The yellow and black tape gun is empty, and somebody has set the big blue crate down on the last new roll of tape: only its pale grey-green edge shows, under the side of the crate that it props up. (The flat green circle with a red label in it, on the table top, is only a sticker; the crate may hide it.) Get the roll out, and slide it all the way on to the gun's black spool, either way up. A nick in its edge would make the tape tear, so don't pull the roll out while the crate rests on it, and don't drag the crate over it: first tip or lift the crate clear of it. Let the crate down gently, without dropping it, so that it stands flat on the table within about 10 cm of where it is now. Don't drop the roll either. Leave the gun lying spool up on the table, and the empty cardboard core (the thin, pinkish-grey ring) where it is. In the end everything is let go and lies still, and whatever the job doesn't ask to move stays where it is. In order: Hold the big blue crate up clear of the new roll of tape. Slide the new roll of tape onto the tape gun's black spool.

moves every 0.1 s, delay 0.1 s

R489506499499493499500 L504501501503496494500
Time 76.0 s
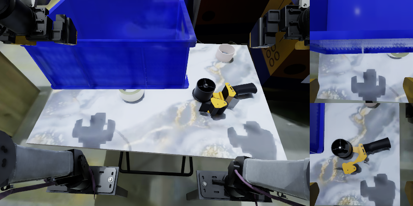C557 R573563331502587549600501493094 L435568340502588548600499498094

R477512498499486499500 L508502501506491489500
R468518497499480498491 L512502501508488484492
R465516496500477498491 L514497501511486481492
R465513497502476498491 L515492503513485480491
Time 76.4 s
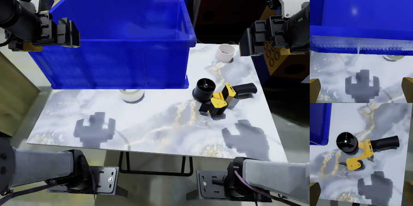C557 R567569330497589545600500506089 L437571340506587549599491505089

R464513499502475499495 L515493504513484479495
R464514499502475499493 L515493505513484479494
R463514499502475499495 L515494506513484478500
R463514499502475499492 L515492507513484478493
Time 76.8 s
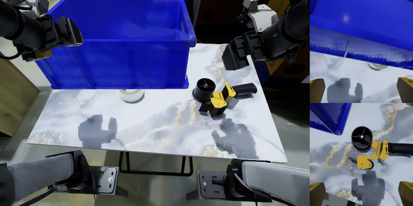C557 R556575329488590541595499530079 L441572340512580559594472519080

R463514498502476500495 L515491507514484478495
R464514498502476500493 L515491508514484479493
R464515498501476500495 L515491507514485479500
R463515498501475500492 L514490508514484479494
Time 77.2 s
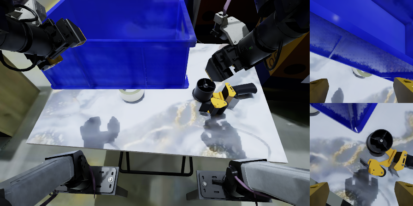C557 R545581328480591536585498553071 L445574341516572568583453531072

R463516498500475500495 L513490509514484478500
R462519498499475500493 L512491510514484479495
R462520498499476500495 L510491511514483479500
R462520497499476500492 L509490511514482480495
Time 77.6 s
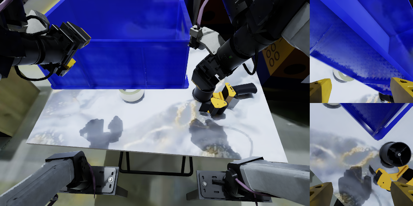C557 R534586327474592529569497572062 L450575342519562576566435536065

R463519497499476501495 L508489511514481480500
R463519497499475501493 L506489511515481480494
R463519497498475501495 L504489511515480479500
R462520496498475500492 L503489511515480479495
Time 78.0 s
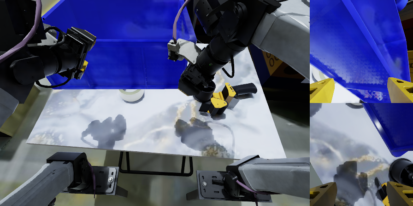C557 R523592326469593521550497587053 L455577343518552584548421538058

R462520495498475500495 L503487511515479479500
R464518495498476501493 L502486510515480480495
R468514496499479501495 L499486509514481482500
R473510497499482502500 L496486508513483484500
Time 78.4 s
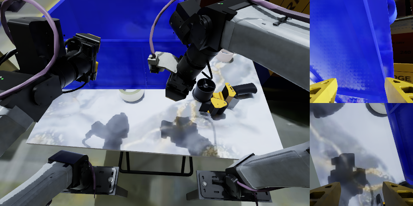C557 R512599325468594510528499596044 L460579345514542590527411537052

R481503498500487502500 L494485506510486489500
R483500499500489503495 L495486505509488490500
R484499499500490503495 L496487504509490492500
R483501498499490503500 L497491503507491492500
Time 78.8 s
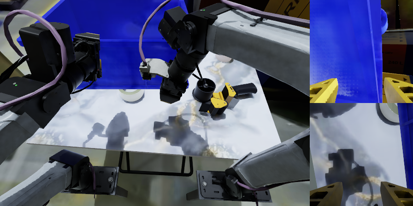C557 R508602325468594506516499599040 L460578347508535593514407534052

R484502497498491502500 L497493502506492493500
R485501497498492502500 L497492502506493494500
R486500498499492502500 L497493502506493494500
R486500497499492502500 L498494502505493494500
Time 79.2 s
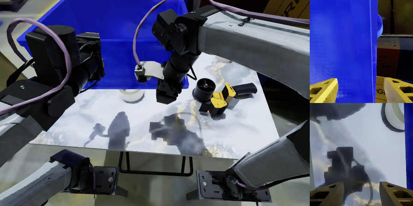C557 R505604325468595503509500600039 L461577347504531595507405531052

R488500497499493502500 L498494502505494495500
R490499498499495502500 L497494502504495497500
R492497498498496503500 L496496502503496498500
R493496499498497503500 L496496501503497499500
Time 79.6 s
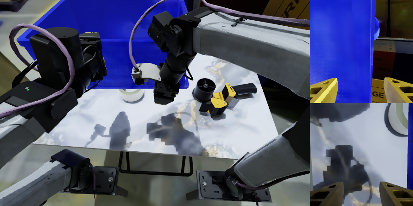C557 R503605324468595502505499600039 L461577348502529596502404529052

R494496498498497503500 L497497501502498499500
R495497498498498502500 L497497501
R496498497 L498497500
R498499497 L498497500
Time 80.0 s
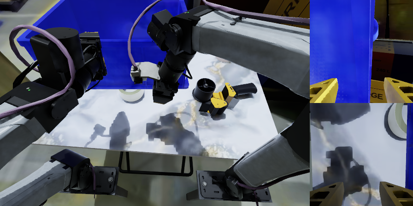C557 R501604325466594501503500600039 L461577348501528596501404528052

R500500497 L499498500
R501501497
R501501498
hold
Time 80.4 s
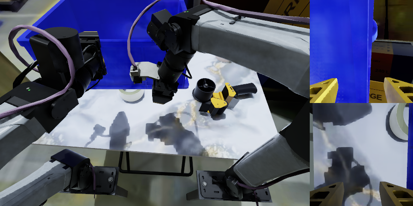C557 R501604324465594500503501600039 L460576348501527596501404527052

hold
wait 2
L500501505500500500492
L500502509500500500492
L501502509
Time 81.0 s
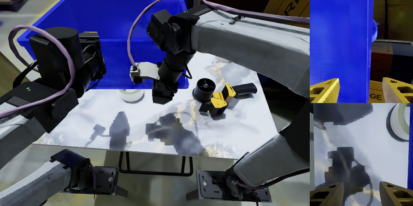C557 R501604324465594500502501600039 L460576348500526596501404526046

L501502510
L502502511
L502502512
L502500511
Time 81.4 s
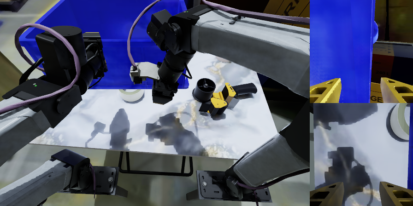C557 R501604324465594500502501600039 L460578351499528596501404528044

L503499511
L503498509
L503498508
L503497506
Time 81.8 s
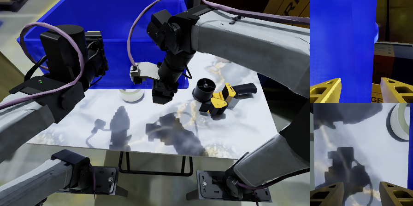C557 R501604324465594500502501600039 L460579354499528596500404528044

L503497505
L503497504501502501460
L502497504501502501460
L502497503501502501479
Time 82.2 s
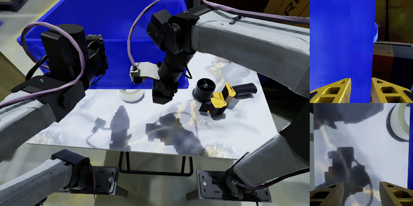C557 R501604324465594500502501600039 L460578354499527596500404527020

L502499503500502501483
L502499503500502501483
L501499502500502501483
L501499502
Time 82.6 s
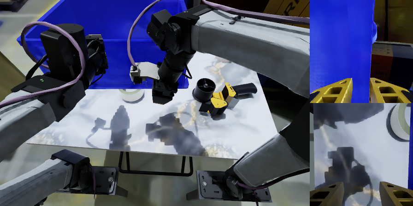C557 R501604324465594500502501600039 L460578355499526596500404526019

L502499501
L502499500
L502499500
L502499500
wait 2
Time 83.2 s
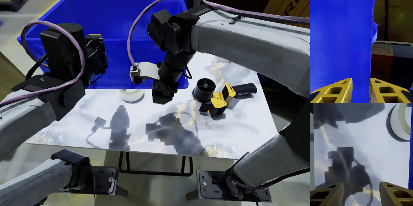C557 R501604324465594500502501600039 L460578355500526596500404526019

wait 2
L501497501
L501494503498500500490
L501491505
L500489506497500499490
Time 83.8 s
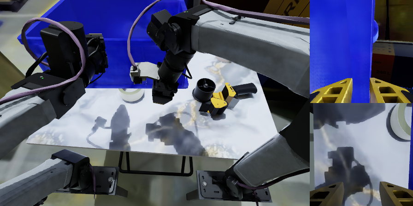C557 R501604324466594500502501600039 L460578356500528596502404528019

L498485506
L497482507499498499490
L496491506497497499500
L495503505493497500500
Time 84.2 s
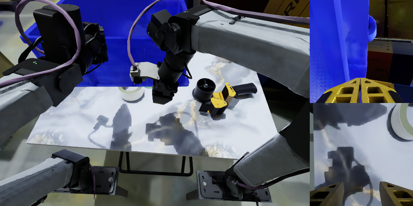C557 R501604324466594500502501600039 L462571359503528596502404528000

L493506502494497500500
L500500500500500500500
L500500500500500500500
hold
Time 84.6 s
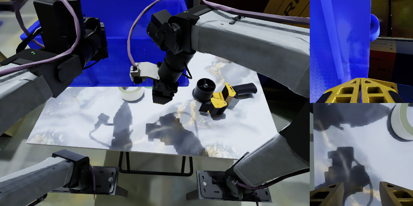C557 R501604324466594500502501600039 L462571360504531595503405531000

L497501500
L497501500
L496500500500497499500
L496500500500497499500
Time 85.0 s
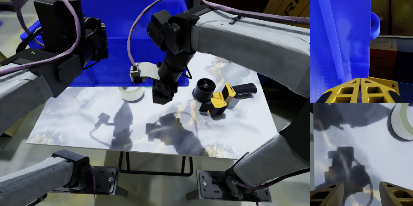C557 R501604324466594500502501600039 L463571360505531595505405531000

L493500497492496499514
L490501495484496499509
L487502493477496498512
L485509490472495499500
L486521486468496499514
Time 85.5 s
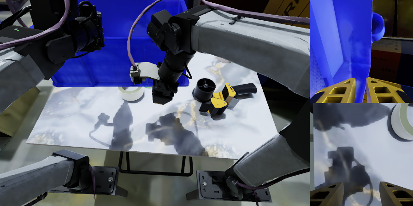C557 R501604324466594500502501600039 L461565361504540592504408540013

L487528483465496499511
L487531482466496499518
L488529481468496499513
L490527481473497500507
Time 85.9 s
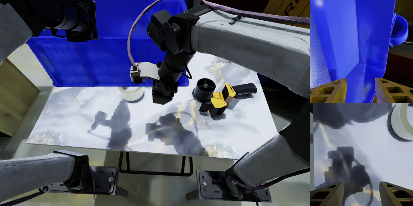C557 R501604324466594500502501600039 L458567361501562578503422562034

L490524481474497500514
L489522481474496500513
L489519483476496500507
L492517484482496500500
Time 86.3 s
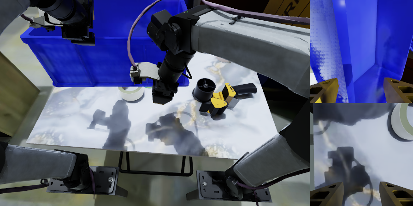C557 R501604324466594500502501600039 L456570359500577564503436577051

L494516484487497500500
L495513486491497500500
L495510489493497500500
L495508492495497500500
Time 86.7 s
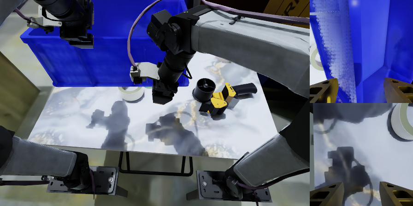C557 R501604324466594500502501600039 L455572357500583556503444583051

L495507493495497500500
L496506495496497500500
L498505496497498500500
L499503499
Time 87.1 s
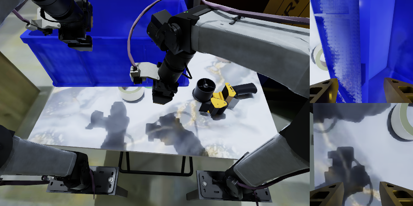C557 R501604324466594500502501600039 L454573355499585553502447585051

hold
hold
hold
hold
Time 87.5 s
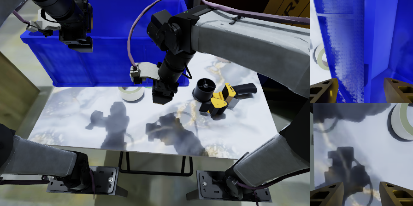C557 R501604324466594500502501600039 L454574355499586552501448586051

hold
L499504504
L499508506
L499508507
L499511508501499500493
L499512508501500500493
L499513508
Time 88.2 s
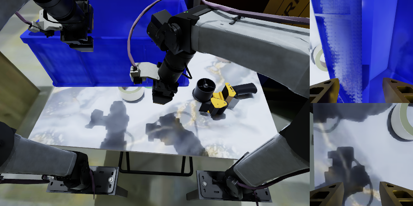C557 R501604324466594500502501600039 L454575356499585552500448585046

L500510506
L500509507
L501510507
L501510506
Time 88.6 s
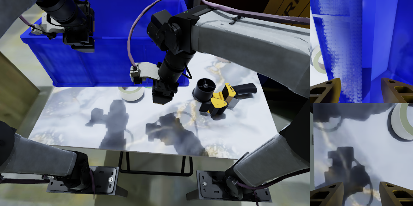C557 R501604324466594500502501600039 L454577357499585553500447585045

L500510505
L500508504
L500507503
L500506502499500501460
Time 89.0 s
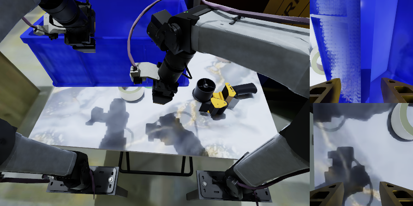C557 R501604324466594500502501600039 L454578358499585553500447585045

L501507502499500501460
L500506501499500501478
L500511501
L501512500
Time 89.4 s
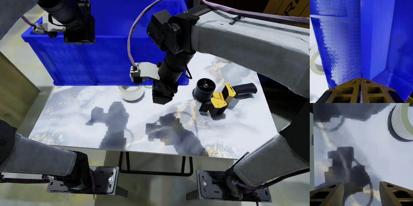C557 R501604324466594500502501600039 L454577359499584554500446584000

L500511500
L500511500
L500511499497500500500
L500511498496501500500
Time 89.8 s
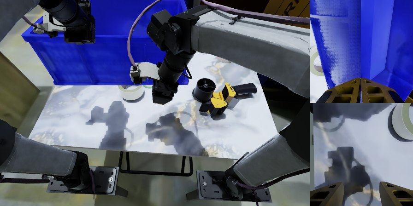C557 R501604324466594500502501600039 L454577360499583555500445583000

L500510497496501500500
L501510495495501500500
L501510495495501500500
L501510495495501500500
L500510495495501500500
L501509495496500500500
L501509495496501500500
L501509495496501500500
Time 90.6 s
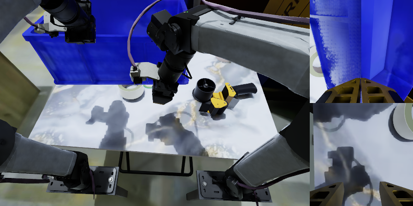C557 R501604324466594500502501600039 L454577360499583556500444583000

L500509495496500500500
L500509495495501500500
L501509494495501500500
L499502497498499500500
L497495499500497501500
L492486499500502504514
L486477500500507508507
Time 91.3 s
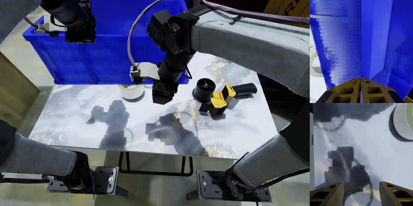C557 R501604324466594500502501600039 L454577361498583556500444583001

L478473501501513512507
L474468504505518514500
L473469504506522515509
L475470506507526515507
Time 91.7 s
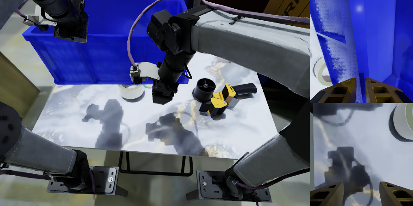C557 R501604324466594500502501600039 L446576361494586551512449585011

L475472509507528515510
L476472510508529516506
L477471510508529516509
L477470511509530517506
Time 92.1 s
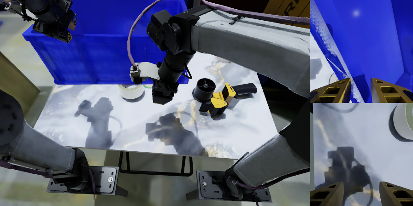C557 R501604324466594500502501600039 L436575363494586551536454581023

L476469512510530517509
L476470512510530517506
L476471513510530517509
L477472514510530518506
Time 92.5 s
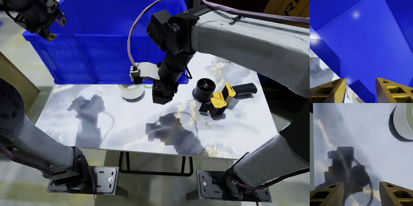C557 R501604324466594500502501600039 L426574365496585553560460570034

L476475515510530518509
L476478516509530518506
L475480518509529519508
L474482518509529519505
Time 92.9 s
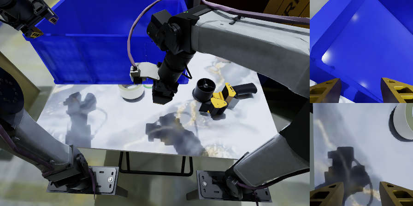C557 R501604324466594500502501600039 L417574368498584555579468552045

L474483518509529519508
L473484518509528518506
L481483514508522514500
L484484512508520513505
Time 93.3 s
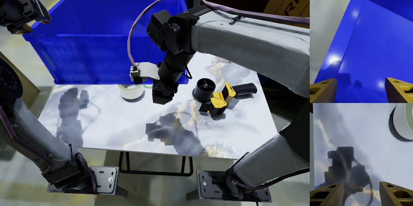C557 R501604324466594500502501600039 L408575372500582557593479531054

L487485511507518513505
L487486510507517512500
L489486509507513509500
L491487508507511508500
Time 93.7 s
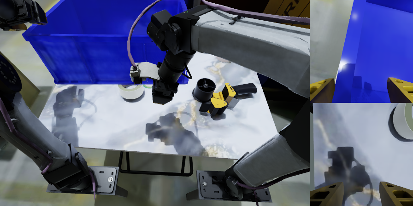C557 R501604324466594500502501600039 L403577375501582557598488516058

L494483508508511507500
L495479509510511508500
L495478509510511507500
L494479510510510507500
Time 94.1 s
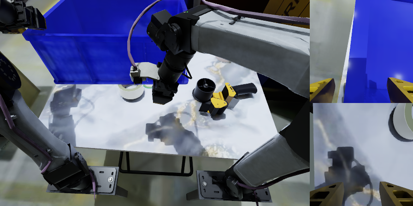C557 R501604324466594500502501600039 L401580375502583555599492509058

L494480511510510507500
L496477511511508506500
L498473511511506505500
L499472510512505504500
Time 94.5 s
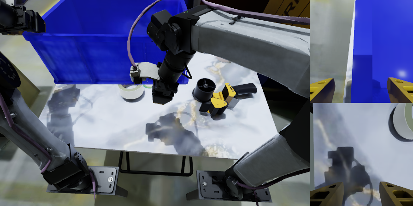C557 R501604324466594500502501600039 L399582375503584554600494504058

L499472510511504504500
L499472510511504504500
L499472510511503504500
L499474509510503503500
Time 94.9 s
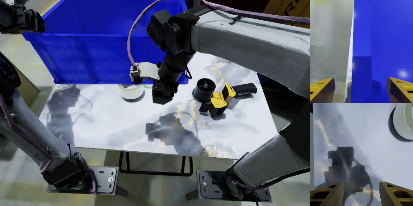C557 R501604324466594500502501600039 L399581376503583556600495502058

L499478506508502503500
L500485502505501502500
L501491499503500501500
L501494498
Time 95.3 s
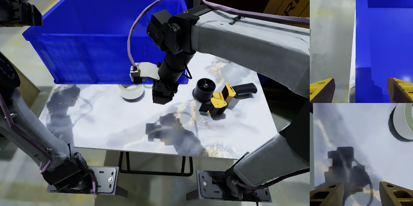C557 R501604324466594500502501600039 L399577378503579561600497499058

L501495497
L501496497
L501497497
L501500498
